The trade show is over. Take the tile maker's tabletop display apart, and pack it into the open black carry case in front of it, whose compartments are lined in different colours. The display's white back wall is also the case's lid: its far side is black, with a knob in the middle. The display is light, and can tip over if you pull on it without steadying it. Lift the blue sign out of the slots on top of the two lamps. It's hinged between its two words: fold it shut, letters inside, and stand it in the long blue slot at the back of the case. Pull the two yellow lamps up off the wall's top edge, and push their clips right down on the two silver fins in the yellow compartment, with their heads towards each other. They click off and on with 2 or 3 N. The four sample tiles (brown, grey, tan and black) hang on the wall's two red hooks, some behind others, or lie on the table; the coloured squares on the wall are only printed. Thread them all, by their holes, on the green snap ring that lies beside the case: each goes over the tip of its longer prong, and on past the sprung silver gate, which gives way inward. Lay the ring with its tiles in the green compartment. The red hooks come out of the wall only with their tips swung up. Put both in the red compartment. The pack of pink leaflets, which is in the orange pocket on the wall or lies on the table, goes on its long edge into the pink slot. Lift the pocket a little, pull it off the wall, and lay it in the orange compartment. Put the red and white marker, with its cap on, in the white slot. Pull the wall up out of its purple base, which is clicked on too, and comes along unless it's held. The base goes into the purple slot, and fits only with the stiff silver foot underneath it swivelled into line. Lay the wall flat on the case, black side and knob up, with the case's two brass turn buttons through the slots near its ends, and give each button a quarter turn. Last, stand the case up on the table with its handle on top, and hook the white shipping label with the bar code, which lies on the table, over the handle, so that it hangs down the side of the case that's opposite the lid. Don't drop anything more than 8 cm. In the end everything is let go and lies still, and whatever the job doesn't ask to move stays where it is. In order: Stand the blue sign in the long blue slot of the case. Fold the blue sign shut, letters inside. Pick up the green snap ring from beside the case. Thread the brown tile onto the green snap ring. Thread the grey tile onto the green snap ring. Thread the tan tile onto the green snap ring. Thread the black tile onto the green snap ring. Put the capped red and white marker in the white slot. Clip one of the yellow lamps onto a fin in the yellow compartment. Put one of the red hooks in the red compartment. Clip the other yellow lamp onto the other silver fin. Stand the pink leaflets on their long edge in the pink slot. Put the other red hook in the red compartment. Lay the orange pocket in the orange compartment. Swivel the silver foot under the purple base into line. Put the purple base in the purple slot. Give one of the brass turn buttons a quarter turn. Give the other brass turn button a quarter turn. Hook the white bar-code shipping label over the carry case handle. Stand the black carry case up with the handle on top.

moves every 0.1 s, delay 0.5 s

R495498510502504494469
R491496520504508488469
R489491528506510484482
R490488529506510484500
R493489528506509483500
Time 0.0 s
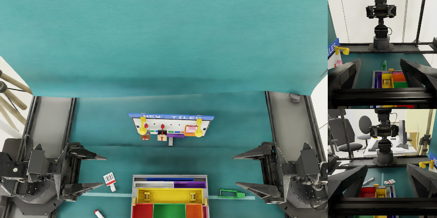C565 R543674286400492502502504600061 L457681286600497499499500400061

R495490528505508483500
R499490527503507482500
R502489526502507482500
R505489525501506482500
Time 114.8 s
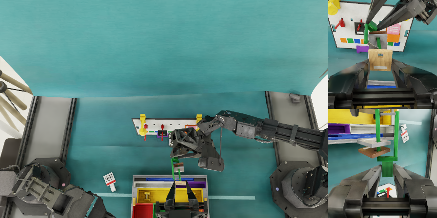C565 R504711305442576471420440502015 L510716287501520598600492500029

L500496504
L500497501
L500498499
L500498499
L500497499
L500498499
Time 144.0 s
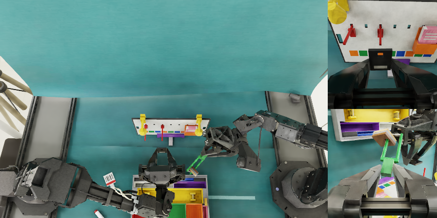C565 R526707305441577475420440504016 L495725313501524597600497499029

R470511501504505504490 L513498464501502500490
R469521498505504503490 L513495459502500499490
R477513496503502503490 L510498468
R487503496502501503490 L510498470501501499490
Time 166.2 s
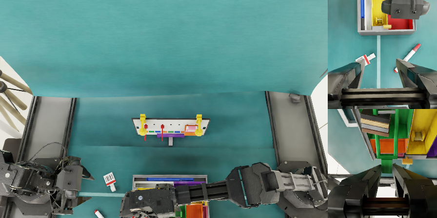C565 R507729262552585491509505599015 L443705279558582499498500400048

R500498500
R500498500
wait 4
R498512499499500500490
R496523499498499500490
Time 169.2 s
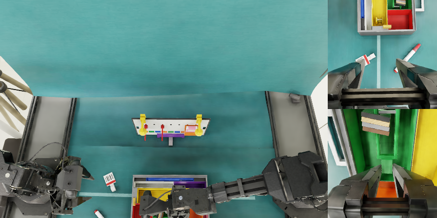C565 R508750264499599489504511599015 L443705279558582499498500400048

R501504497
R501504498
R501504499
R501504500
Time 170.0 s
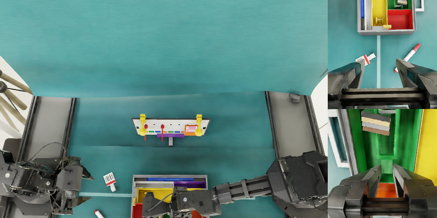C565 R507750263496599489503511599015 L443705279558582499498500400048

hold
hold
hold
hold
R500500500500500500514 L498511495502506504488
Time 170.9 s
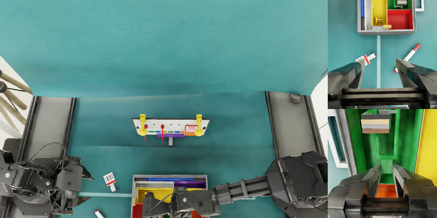C565 R508751263497599490503511599015 L443705279558582499498500400048

R500477502 L494529485505516513500
R498463503 L494528485504515512500
R496452503500501503500 L494525486504514511500
R496456504500501504500 L494520489503511509500
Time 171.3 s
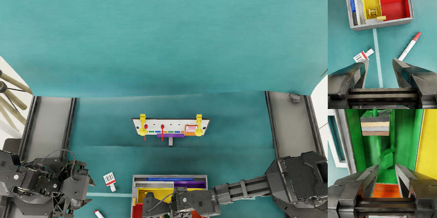C565 R508751263497599490503511599025 L442713275547588496482505402037

R496457512501501506511 L495518490502511508500
R498459520501501508511 L495518490502511508500
R497456526501502509506 L495518489503511508500
R498459532501502510500 L494519489503511509500
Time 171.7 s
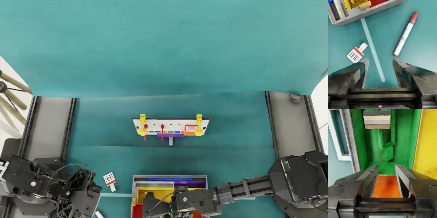C565 R509744263500599490502510599025 L441723272532595495464507407037

R501463534502502510500 L495518488503511508500
R502465535502501510500 L496517488503511508500
R502476524501501507500 L499509491501507505500
R502477525501501507500 L499509491501507505500
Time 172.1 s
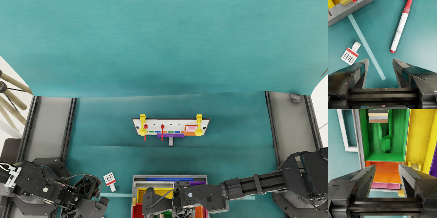C565 R508731266493599491502509600035 L439730269521598495452506413037

R503474527502501508500 L499512490501509506500
R503468533502502509500 L499515488502511507500
R503467536502502510500 L499519489501508505500
R503468536502501510500 L500521492501505502500
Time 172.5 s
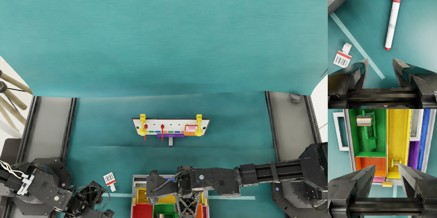C565 R508721276483598492501508600035 L437737266510599498441504419037

R503468535502501510500 L500523494500504501500
R503479523501502507500 L498515496
R503483526501502508500 L497507497
R502483532502501509500 L497501498
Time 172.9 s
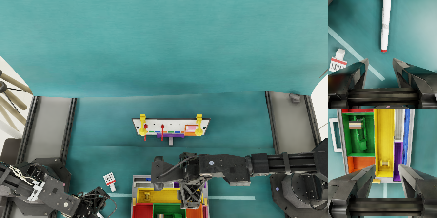C565 R509712285474596494500506600035 L437743264501600500433501426037

R503481539502502511500 L496500498
R504488545502503512500 L496499498
R504494545502502513500 L496499498
R504498545502502513500 L497499498
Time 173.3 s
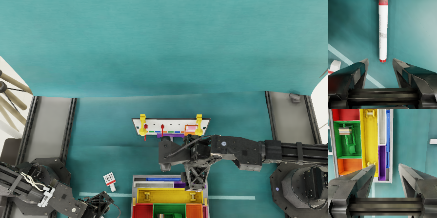C565 R509704294465594496500504600035 L438749263501600500431501428037

R504500545501502513500 L498499499
R503502544501502513500
R504503545501503514500
R503502530500503509500
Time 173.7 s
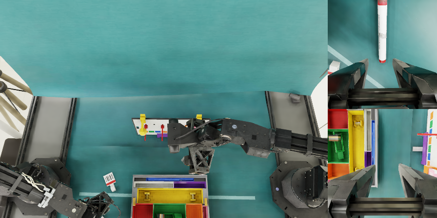C565 R510700308453588499499500600035 L437749263500600500430500428037

R502503528500504509500
R499505527501502509500
R500508531500502509500
R500510529499503507500
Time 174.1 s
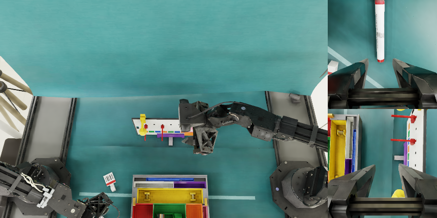C565 R510701323440580501498497600035 L437749263500600500430500428037

R501509519498503504500
R497510510498503501500
R494512505
R493512503
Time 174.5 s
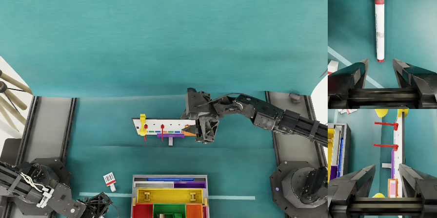C565 R510701331431572503498494600035 L437749263500600500430500428037

R492510502
R492508501
R491507501
R491505502
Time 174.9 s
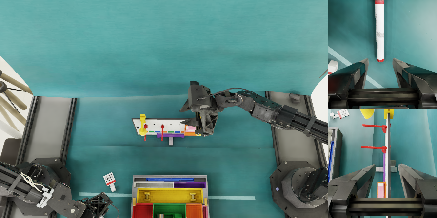C565 R509704336429570504501495600035 L437749263500600500430500428037

R491504502
R493501502
R495499501
R496498501
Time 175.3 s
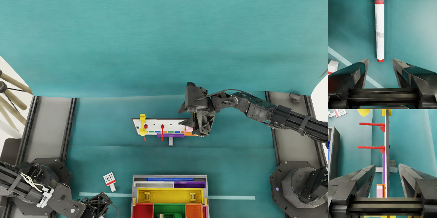C565 R508707337430571504502496600035 L437749263500600500430500428037

R497497501
R497497502
R497497502
R498499501
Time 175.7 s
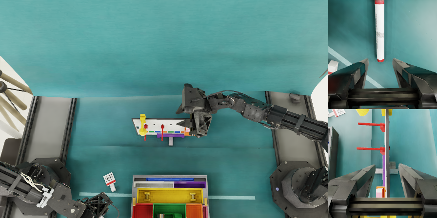C565 R506709337430571504502496600035 L437749263500600500430500428037

hold
hold
hold
hold
hold
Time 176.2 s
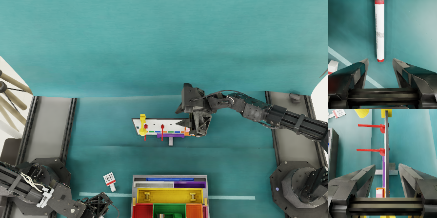C565 R506708337429571504502496600035 L437749263500600500430500428037

L500508501500499500492
L501517500500499500492
L499524501500500501495
L497527502
L497520502
L497514502
L497508502
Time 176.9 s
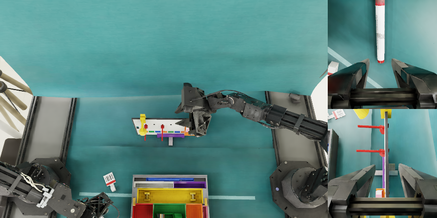C565 R506708337429570504502496600035 L438751262502600499430501428030

L497506503
L497505503
L497504503
L497504503
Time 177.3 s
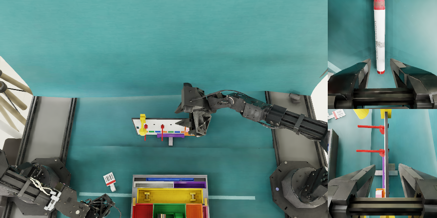C565 R506708337429570504502496600035 L438757262502600499430500429029

L497503502
L498502502
L498501501
L499501501501500500478
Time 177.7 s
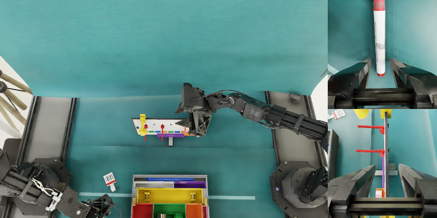C565 R506708337429570504502496600035 L438758262502600499430500429029

L499501501501500500478
L500500500500500500489
hold
hold
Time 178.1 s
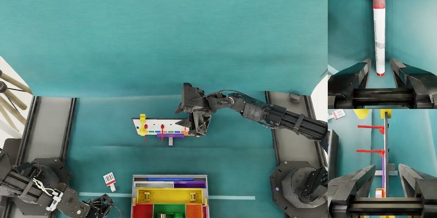C565 R506708337429570504502496600035 L437758263501600499430500428029

hold
hold
hold
hold
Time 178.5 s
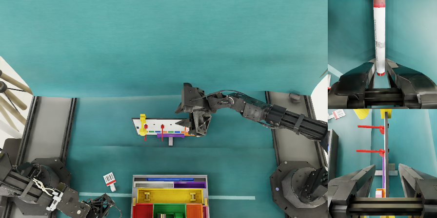C565 R506708337429570504502496600035 L437759263500600499430500429012

hold
L500485500
L500471500
L501453505501495501490
L503444509501490502490
L503439517502484504490
L503438521502480506490
L512446523503479506490
L521455523503479507490
L532472520503481506490
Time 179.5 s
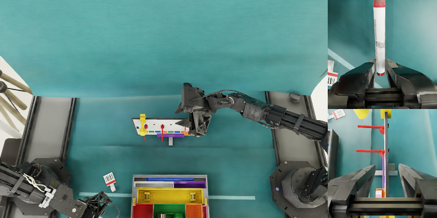C565 R506708337429570504502496600035 L435747265496600501434499425012

L539486517502484505490
L540494515502486504490
L542497514502487504490
L543498514502487504490
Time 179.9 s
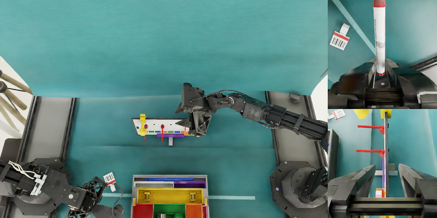C565 R506708337429570504502496600035 L437729273486599503454497411012

L544499514502487503490
L532498511502491501490
L532498511502491502490
L535497510502490502490
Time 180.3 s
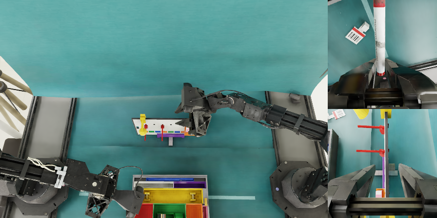C565 R506708337429570504502496600035 L449727279478598503472496404012

L535497511502490502490
L530496511501491501490
L522495507501494500490
L516499504501496499490
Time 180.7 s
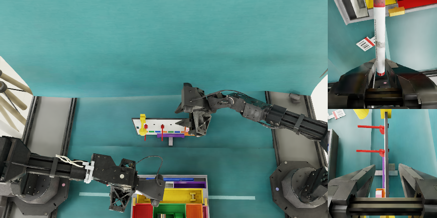C565 R506708337429570504502496600035 L461729283473596502485498401012

L512502502
L510503502500498498490
L510502502500498498490
L509501503500498498490
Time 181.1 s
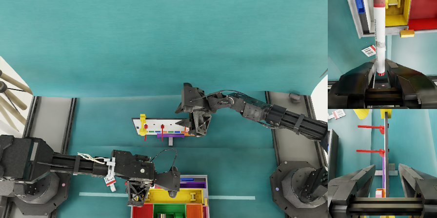C565 R506708337429570504502496600035 L470730287468595501495499400012

L509500502500498498490
L509500502500498498490
L509500502500498498490
L508498501501498497490
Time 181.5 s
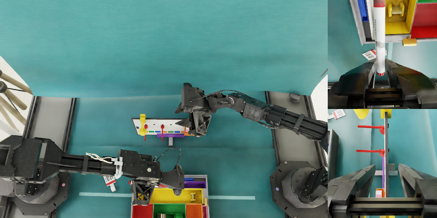C565 R506708337429570504502496600035 L472733287467594500497499400012

L507495501500499497490
L506493501500499497490
L505492501
L506492500
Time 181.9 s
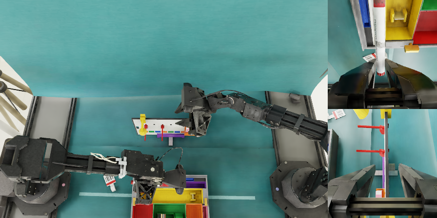C565 R506708337429570504502496600035 L473736288466594500498499400012

L506492500
L504493500
L502495500
L501495501
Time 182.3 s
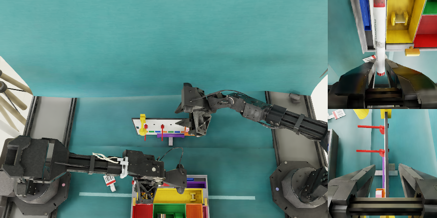C565 R506708337429570504502496600035 L473737288466594500499500400012

L501495501
L501496500
L501497500
hold
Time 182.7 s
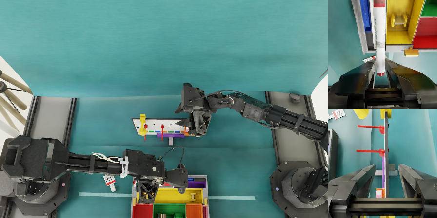C565 R506708337429570504502496600035 L475736288467594500499500400012

hold
hold
hold
hold
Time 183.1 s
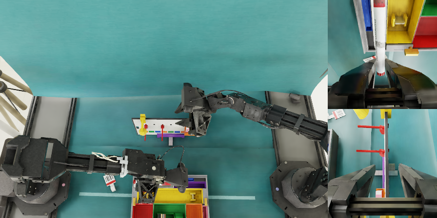C565 R506708337429570504502496600035 L475735288468595500500500400012

L497508500
L495515500
L492522500
L492523501
L493518501
L496518501
L497519501500501503490
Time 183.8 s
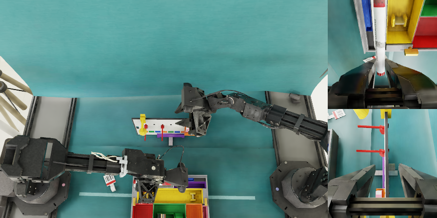C565 R506708337429570504502496600035 L475736288469595500500500400012

L497521500500501503490
L496517501500500503490
L496516500500500503490
L496517500500501504490
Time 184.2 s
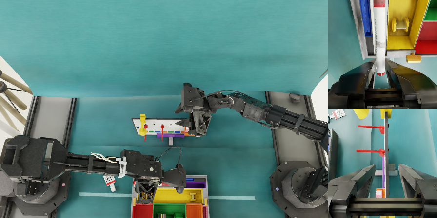C565 R506708337429570504502496600035 L474740288471596500500500400012

L497518500500501504490
L497517500500501503490
L498515500
L498512500
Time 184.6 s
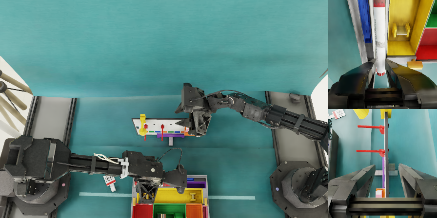C565 R506708337429570504502496600035 L475743288471596500500500400011

L496511500500500503490
L496509500
L497509500
L497509500
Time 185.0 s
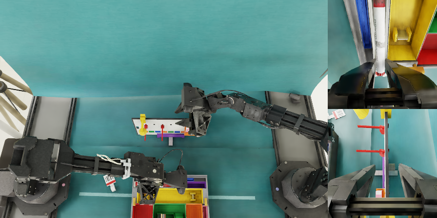C565 R506708337429570504502496600035 L476746288471596500500500400011

L496509500
L497506500
L498504500
L498503500
L498501500
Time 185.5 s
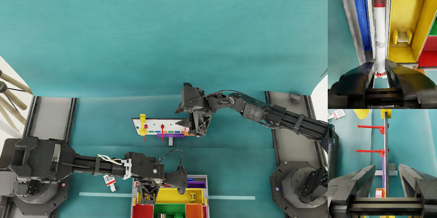C565 R506708337429570504502496600035 L475747288470595500500500400011

hold
hold
hold
hold
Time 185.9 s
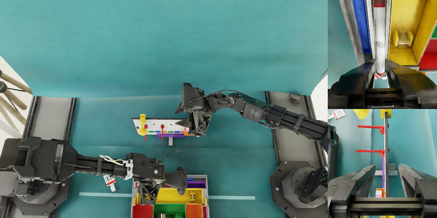C565 R506708337429570504502496600035 L475748288469595500500500400011

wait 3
L500500500500501500514
L500500500500500500511
L500500500500500500508
L500501500500500500505
L500501500500500500505
L500501500500500500505
L500501499500500500505
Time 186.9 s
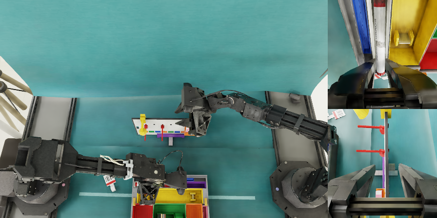C565 R506708337429570504502496600035 L475748288468595500500500400015

L500501499500500500505
L501486499500501500505
L501471499500500500505
L502458500501499499500
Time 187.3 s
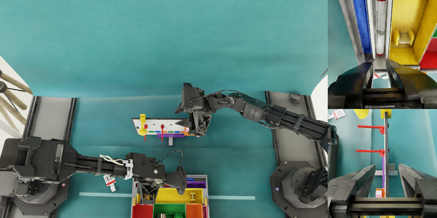C565 R506708337429570504502496600035 L475748288468595500500500400015

L505451501501498496500
L507449508504492493513
L507447513507486490513
L507449519509482488507
L507451521510481488500
L507452521510481488500
